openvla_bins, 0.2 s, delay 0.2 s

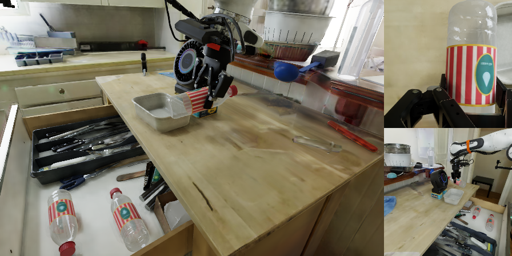R 27 -72 576, -29 85 44, -43 -53 73, 58. Camera 312, 4 -88 -47

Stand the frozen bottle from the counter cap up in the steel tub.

122 119 130 120 149 111 54
